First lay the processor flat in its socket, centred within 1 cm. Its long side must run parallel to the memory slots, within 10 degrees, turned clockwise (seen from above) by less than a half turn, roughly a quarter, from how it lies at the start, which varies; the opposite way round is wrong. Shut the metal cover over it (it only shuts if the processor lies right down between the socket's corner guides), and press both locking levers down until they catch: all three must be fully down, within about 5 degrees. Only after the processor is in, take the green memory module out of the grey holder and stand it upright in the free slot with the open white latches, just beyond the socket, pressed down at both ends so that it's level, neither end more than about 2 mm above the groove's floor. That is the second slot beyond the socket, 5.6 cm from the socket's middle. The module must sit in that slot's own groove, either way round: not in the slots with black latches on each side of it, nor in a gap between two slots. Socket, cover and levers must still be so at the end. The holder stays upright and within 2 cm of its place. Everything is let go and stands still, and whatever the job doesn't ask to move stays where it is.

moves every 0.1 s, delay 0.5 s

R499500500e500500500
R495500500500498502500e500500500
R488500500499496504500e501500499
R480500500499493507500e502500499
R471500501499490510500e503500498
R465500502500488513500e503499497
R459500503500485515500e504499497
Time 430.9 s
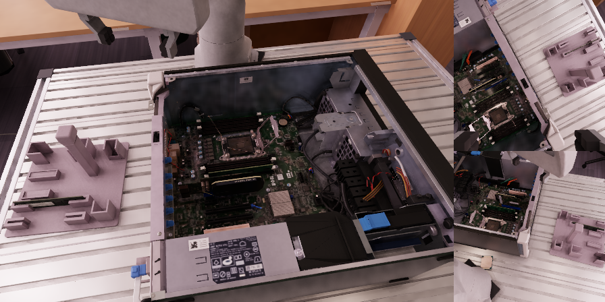C554 R468556333500600503405499532078e504473442

R456500503501482516500e504499496
R453501504502480518500e504499495
R452500505503477519500e504498495
R451500504505475521500e505498494
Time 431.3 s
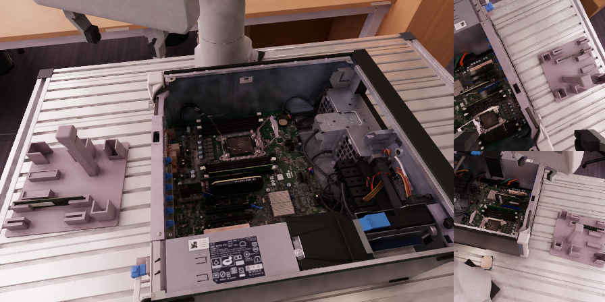C554 R462555332492600501403492525078e505473442

R452498504507472522500e505498493
R453497504509470522500e505498492
R456497504511468522500e505497491
R458498504513466523500e504497490
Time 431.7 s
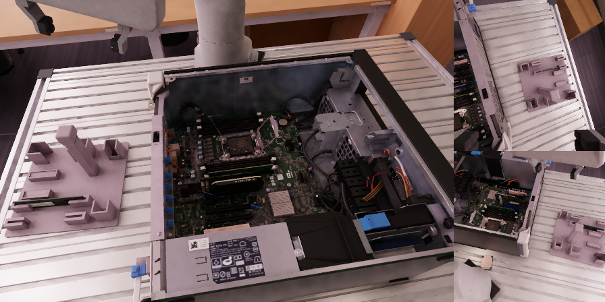C554 R448553333473596497404473507078e506473441

R462499503516464523500e504497489
R468501503519463523500e503496488
R474503503521462522500e503496488
R479506503523461521500e503496488
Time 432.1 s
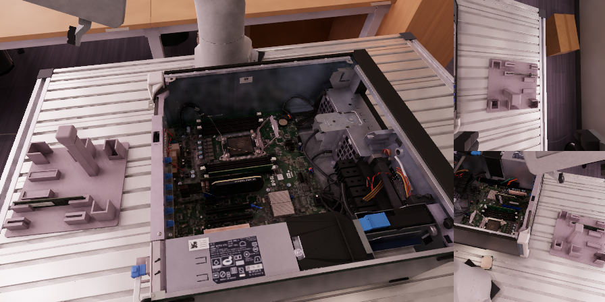C554 R433549333452587491416451477078e508473440

R485509505525460520500e503496487
R490513506527459519500e502496487
R496518508529459518500e502496487
R501522510530458517500e501496487
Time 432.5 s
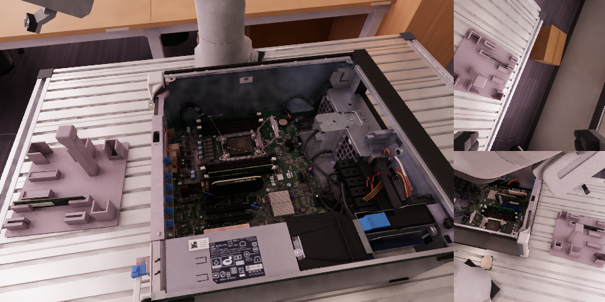C554 R422546334434573483447439442078e510473439

R507526513531458516500e501496487
R511530516531458514500e500496488
R515533519531459513500e500496488
R519536523531459511500e499496488
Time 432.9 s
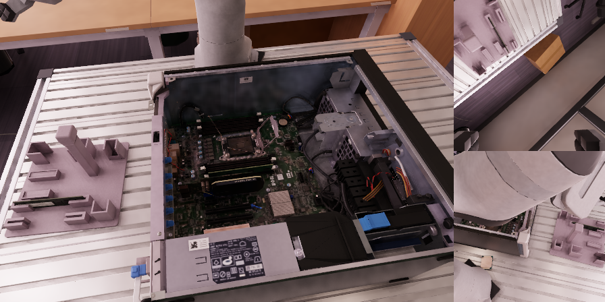C554 R418546336428563471491450414078e512473437

R522537526531460509500e499496488
R525538530531461508500e499496488
R527539533530462507500e499496489
R528538536528463505500e498496490
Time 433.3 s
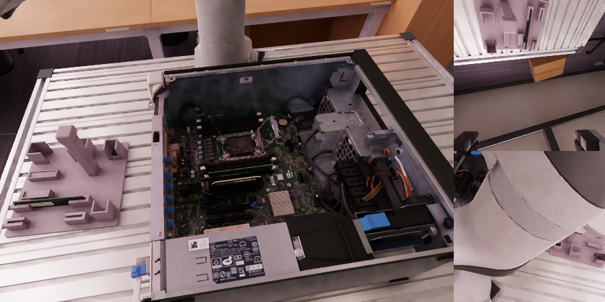C554 R421552340432560459538481409078e514472434

R529537538527464503500e497496490
R528535539525466502500e496496490
R528533540524468501500e495496490
R527531540522470499500e495496491
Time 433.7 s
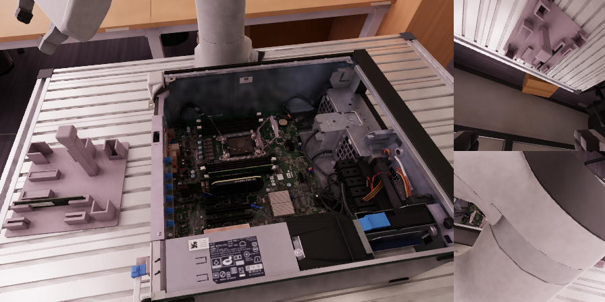C554 R428561348443567452572513432078e516472432

R526527538520473498500e494496491
R524524536518475498500e494496492
R522522533516478497500e493496492
R519519530514481497500e493496493
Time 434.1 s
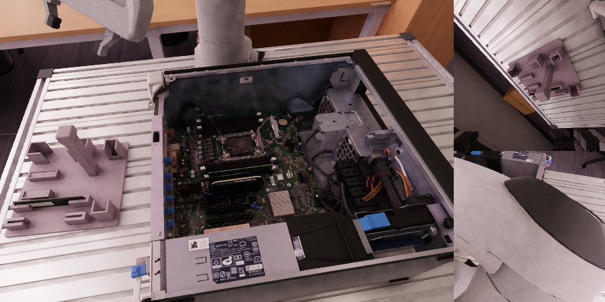C554 R436570359456576453589531467078e517472430

R517517526511484497500e493496493
R513514521509488497500e492496494
R510512516507491497500e492496494
R507510511505495497500e492496495
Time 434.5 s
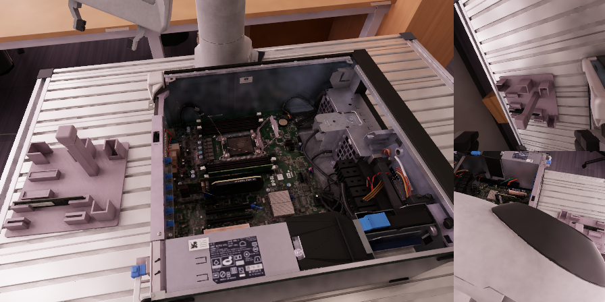C554 R443576369467584457594535497078e518472429

R505508508504496497500
R504508507503497497500
R504508506503498497500
R504507506503498497500
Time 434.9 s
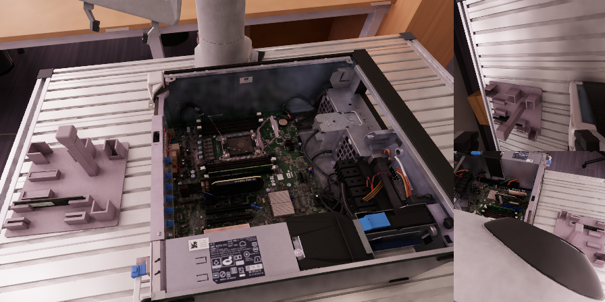C554 R446578375473588461593534511078e518472429

R503507505502499497500
R502505504
R500503502
hold
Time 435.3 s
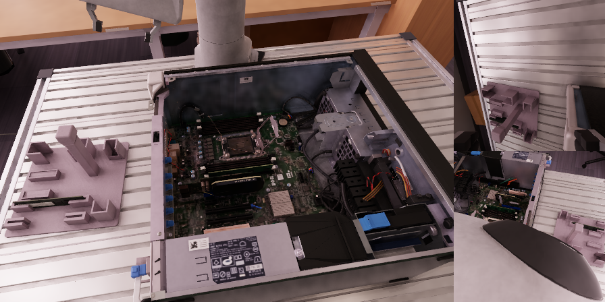C554 R447579376474588461593534513078e518472428

hold
R499498500
R499497500
R499497499
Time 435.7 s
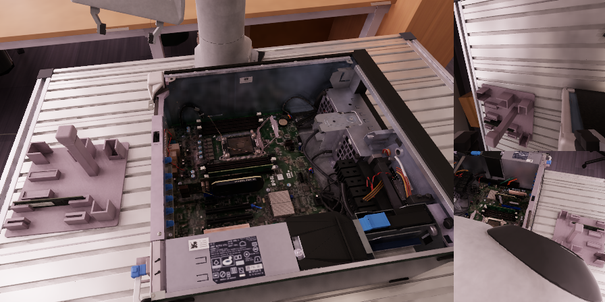C554 R448581377477590463594531515078e516471428

R499497499
R499497499
R499497499
R499497499
R507507501502501495500
R515516503505502489500
R527530506509504480500
R536543508513505473500e439482453
R541552510516506468500e417483446
R544556509516507465500
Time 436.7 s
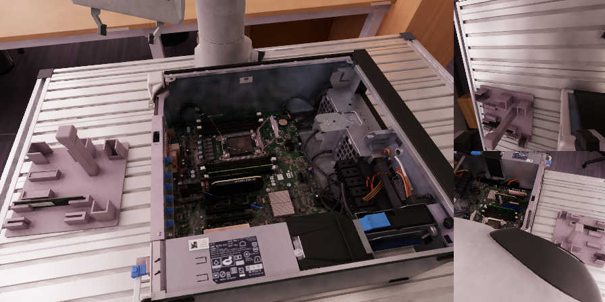C554 R448581377477590463594530515078e515470426

R545556506515508464500
R544555504515508464500
R541554503515508465500
R540554502515508465500
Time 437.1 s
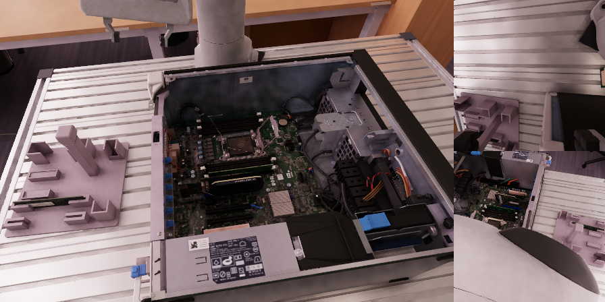C554 R456588380492596472598512515078e506468420

R538551500514508468500
R537548499514507470500
R534542496510504476500
R531536494507502482500
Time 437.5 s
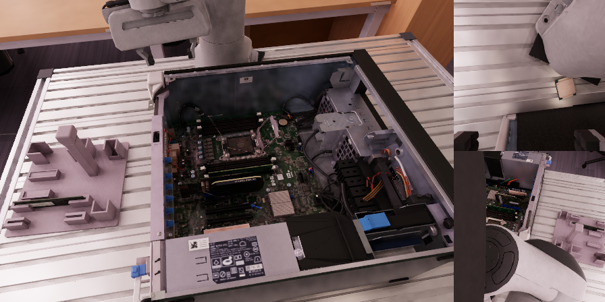C554 R469601384522597486597479508078e481468407

R529530492505500487500
R527525491503500490500
R523521491502500492500
R520518491502500493500e477528482
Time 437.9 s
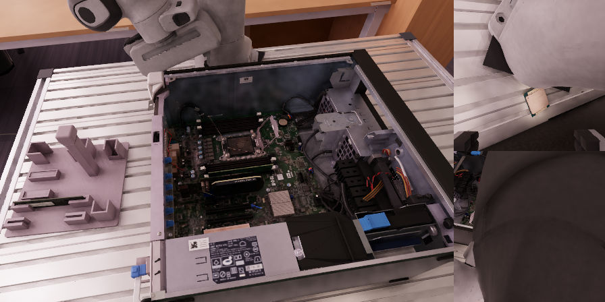C554 R479612386548588495588452499078e454478396

R516516492501500495500e482524484
R514514494501500496500
R511513496502500497500
R509511497
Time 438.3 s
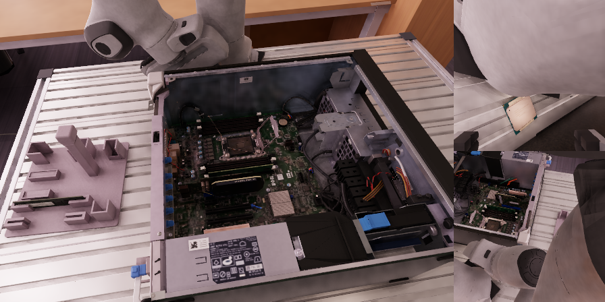C554 R486619386558581499581442498078e441488391

R506510497
R505509497
R504509496
R504509496
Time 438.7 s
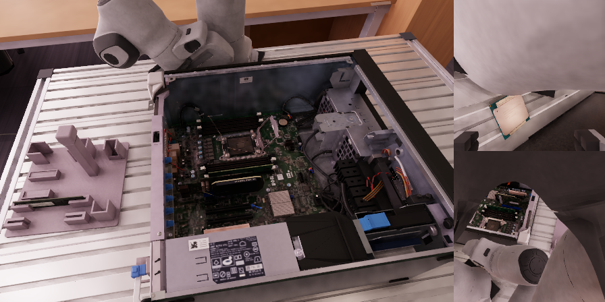C554 R490621385562578499578438499078e437492389

R504507498
R504505499
R502503500
hold
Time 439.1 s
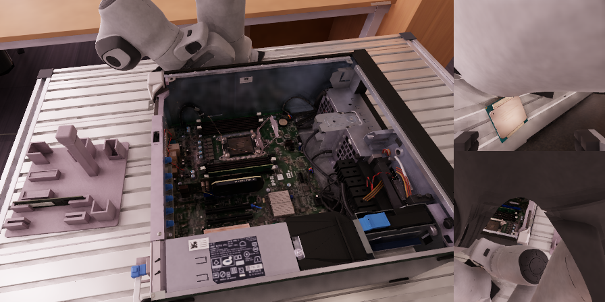C554 R490621384563578499578437498078e436494388

hold
hold
hold
hold
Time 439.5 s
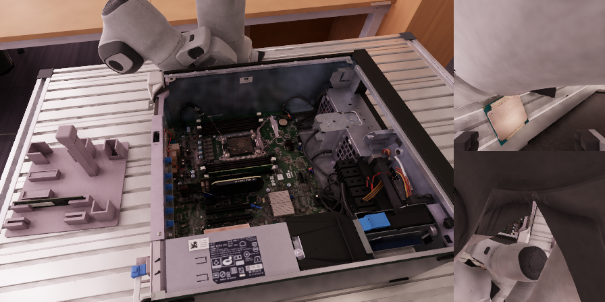C554 R491623384563578501578437497078e435495386

hold
hold
hold
hold
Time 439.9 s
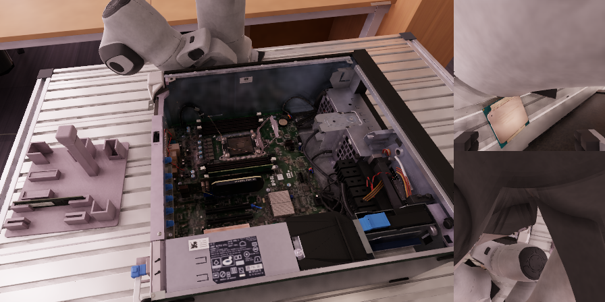C554 R491624384563578501578437497078e434496385

hold
R507500500
R514501500500499500500
R522502501
R529502502502498499500
R530502503502497499500
R528502504502497498500
R526502505501496498500
R524502505501495498500
R524502506501495498500
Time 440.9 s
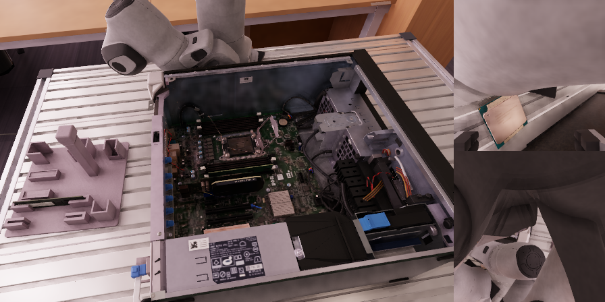C554 R494624384562578501578438498078e434496385

R524502506501495499500
R524502506501495499500
R523502505501495499500
R521501505501497498500
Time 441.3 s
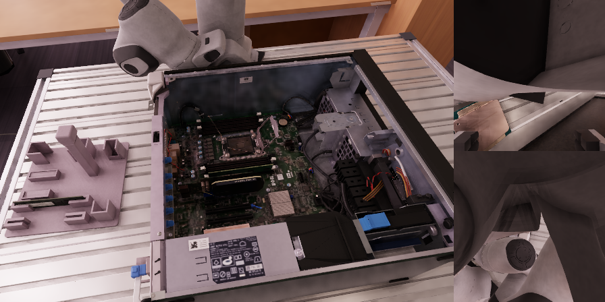C554 R500624384562578504578438500078e434497384

R518501504
R517501504
R516502504
R514502503
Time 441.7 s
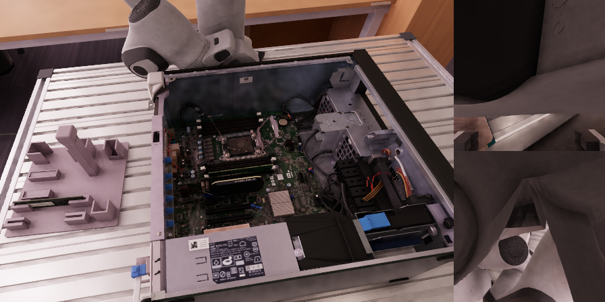C554 R505625385562578507578438503078e433498383

R513502503
R511502502
R509503502
R509503502
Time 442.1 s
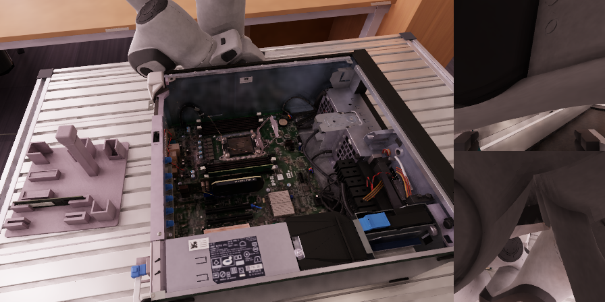C554 R507625386562578508578438504078e433500383

R508504501
R508504501
R508505501
R508505501
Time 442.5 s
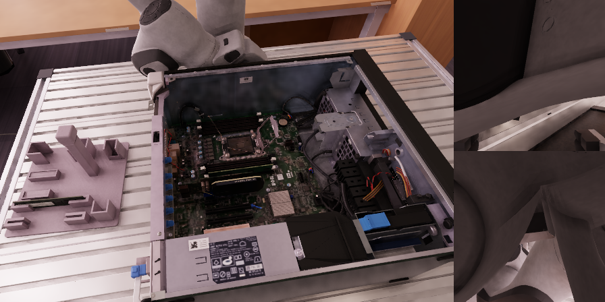C554 R509625386562578508578437504078e432501383

R507505501
R507505501
R507505501
R506505502
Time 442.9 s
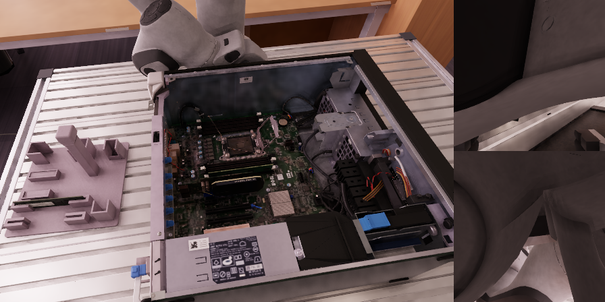C554 R509625386563578508578437504078e431501384

R505505502
R502505502
R500505501
R500505501
R499505501
R499505501
R499505501
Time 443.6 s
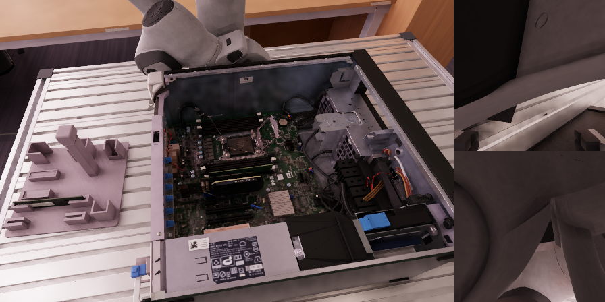C554 R511625386564577508577436504078e430502384

R499505501
R499505501
R499505501
R499505501
R499504501
R499504501
R497504501
R495504500
R494504500
R492504500
R489503499
R485503498500500502500
R482504498
R478504497
R475504496499500502500
R472504496
R470504496499500503500
R469505496499500504500
R468505496499499505500
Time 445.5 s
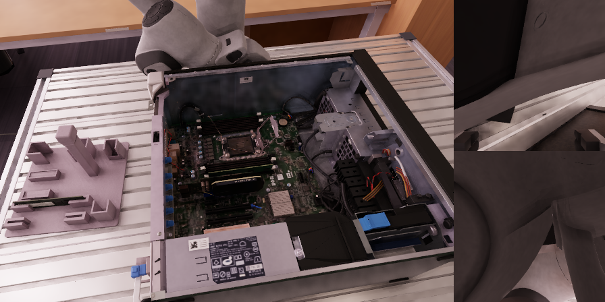C554 R510625386565576507576435503078e430503384

R466505496498499506500
R466505496498498506500
R467505497498498506500
R469505498499498506500
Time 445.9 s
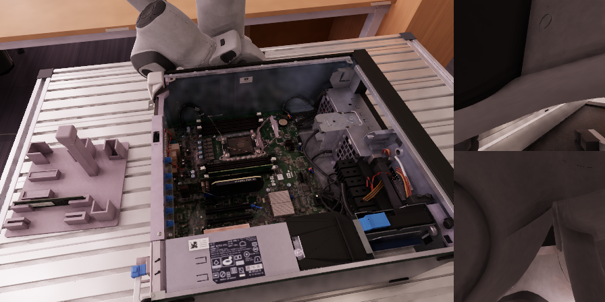C554 R508625386566575505575434501078e430503384

R472505499499497506500
R474505499499497506500
R475505500499497506500
R476505500499497506500
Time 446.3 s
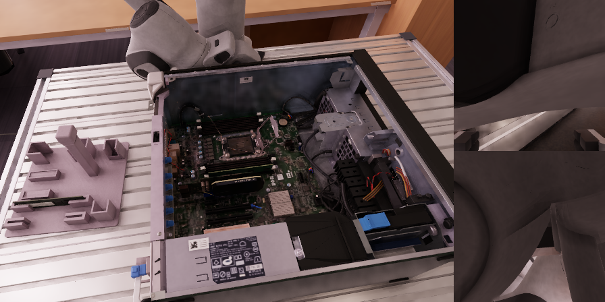C554 R505625385566575503575433500077e430502385

R476505500499497506500
R476505500499497506500
R476505500499497506500
R476505500499497506500
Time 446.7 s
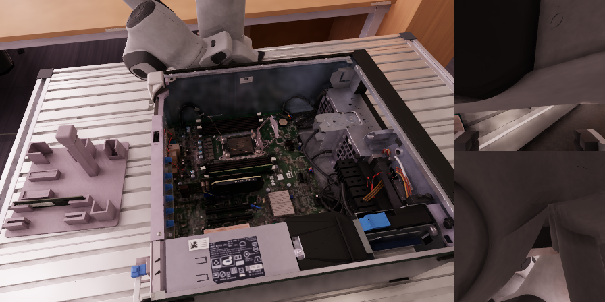C554 R504625384566575503575434500077e430502385

R476505500499497506500
R476505500499497506500
R476505500499497506500
R476505500499497506500
R476505500499497506500
R476505500499497506500
R500500500500500500500
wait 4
Re500500500
R500500500e500500500
Re500500500
Re500500499
hold
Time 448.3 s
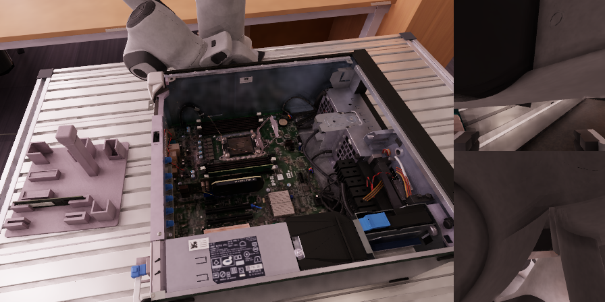C554 R504625384567575502575433500077e430502385

R498500502
R498500502
R498500502
R498500502
R498500502
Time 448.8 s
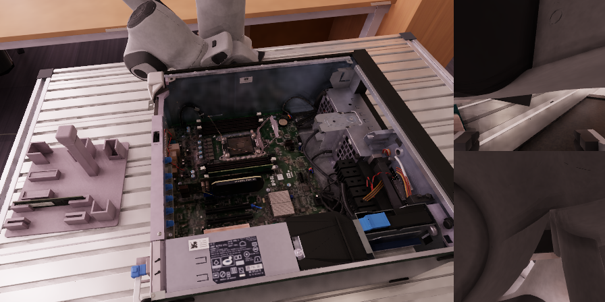C554 R504625384567575502575433500077e429502386

R498500502
R498500501
R498500500
R498500499
R498500499
R498500499
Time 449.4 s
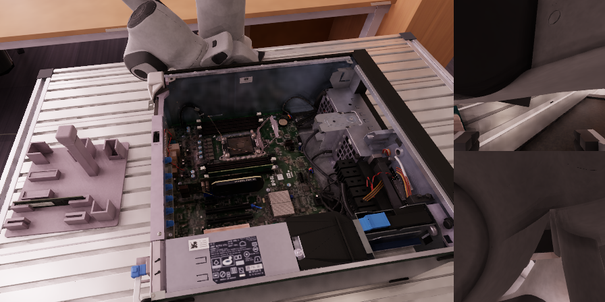C554 R505625384567575503575433500077e430502386

R498500499
R499499500499499501500
R499497500499498502500
R500496501499497502500
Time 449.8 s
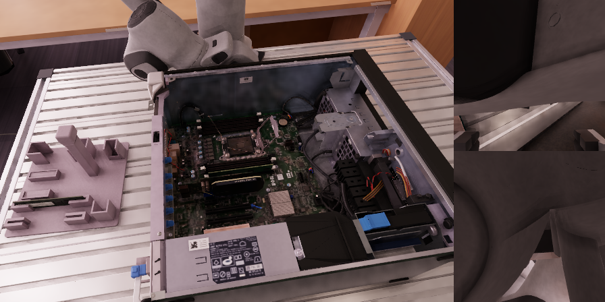C554 R505625384567575503575433500077e430502386

R501495501499497503500
R503495502499496503500
R506495502499496504500
R508495503500496504500
R510496503500496504500
R510496504500497503500
R510497504501497503500
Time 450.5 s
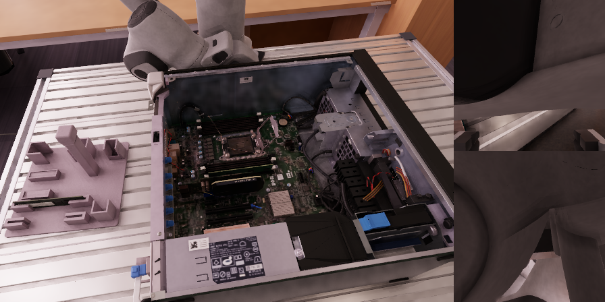C554 R505625385566575503575434502077e430502385

R508498504501498502500
R507498503
R506499503
R506500503
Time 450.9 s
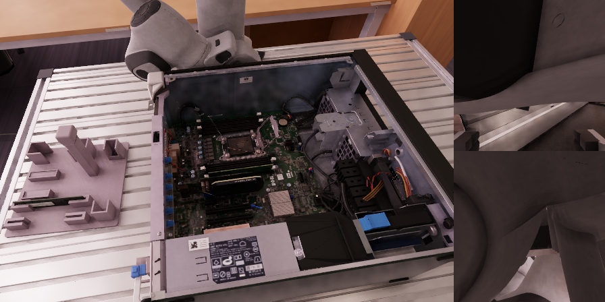C554 R506625385565576505576435505077e430502385

R506501503
R506503503
R506503503
R506504503
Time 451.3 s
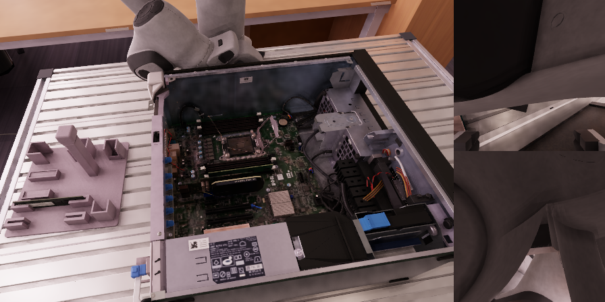C554 R506625385564577505576436506077e431501385

R506504503
R506504503
R506504503
R506504503
R506504503
R506504503
R506504503
R506504503
R506504503
R506504503
R506504503
R506504503
R506504503
R502502502
R498501502501501501500
R496498501
R493495501
R491491501
R490487501
R490486501
R493483501
R496484501
R499485501
R501487502
R502488502e510487503
R503488503
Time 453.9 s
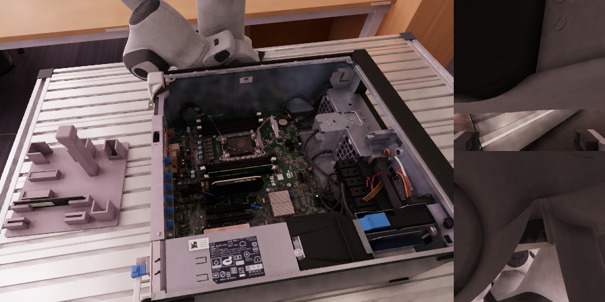C554 R503625385563577505577436504077e432499385

R503489501
R502491499
R501493500
R502495501
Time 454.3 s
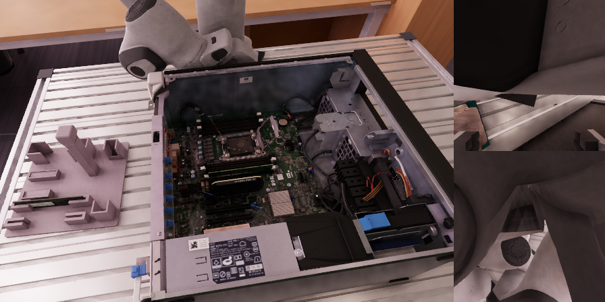C554 R502624385563578505578437505077e434497384

R503496502
R503498502
R502500501
hold
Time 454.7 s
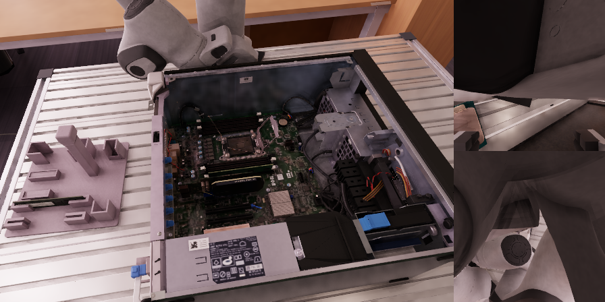C554 R502622384563577505577436505077e435496384

hold
hold
hold
hold
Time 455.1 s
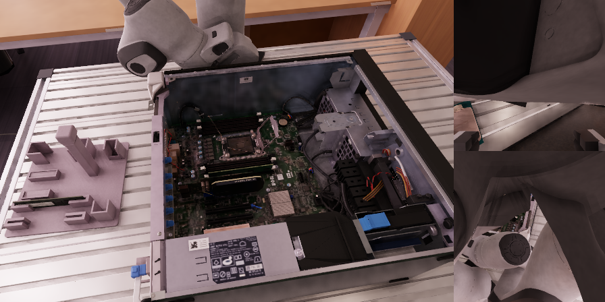C554 R503621385563577506577436505077e436495385

hold
hold
hold
hold
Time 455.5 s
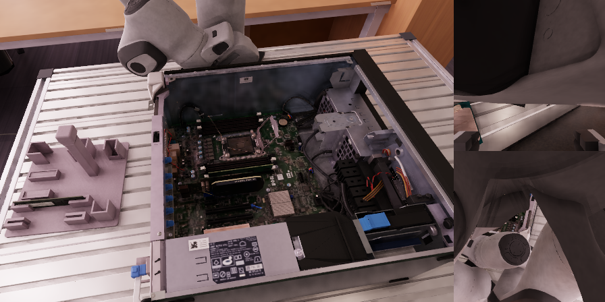C554 R503620385563577505577436505077e436494385

hold
R505501501
R509501501
R514501502499499499500
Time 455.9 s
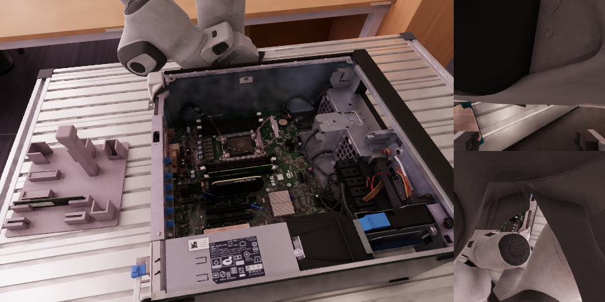C554 R503621385563577505577437505077e436495385

R517501502
R517501502
R515501502500500499500
R512501501
R510501500
R507501499
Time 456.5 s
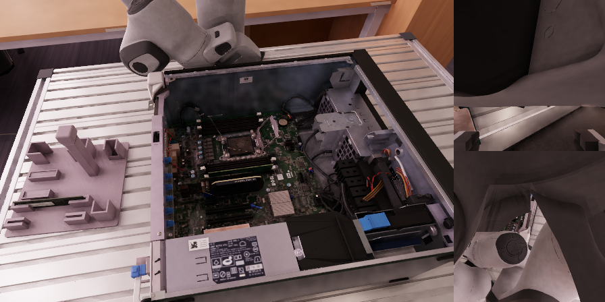C554 R505621385562578505578438506077e435495385

R505500498
R504502498
R504505498
R504507498
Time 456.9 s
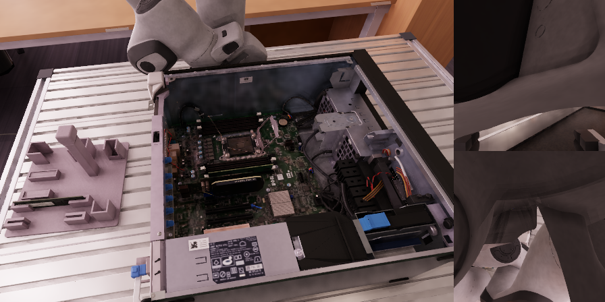C554 R508621386562578506578438506077e434496386

R504508498
R504509498
R503510497
R502509496
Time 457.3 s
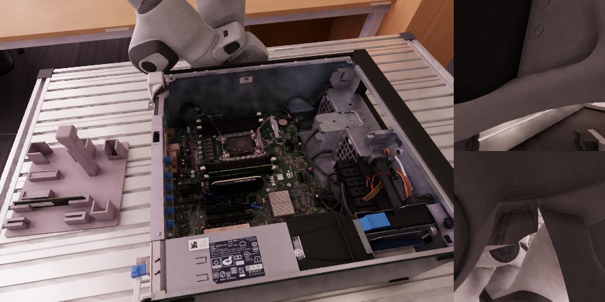C554 R508622386562578506578438507077e434496386

R501509496
R501508496
R501507496
R501507496
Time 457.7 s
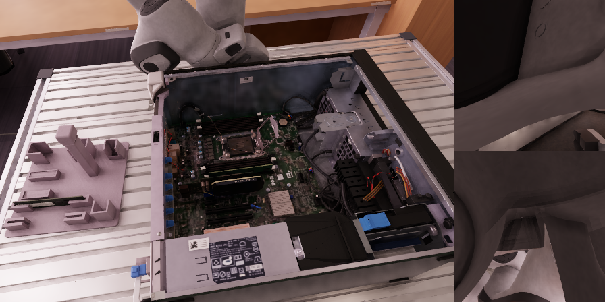C554 R509623387561579506579438506077e432498387

R500507496
R500507496
R500507496
R501506497
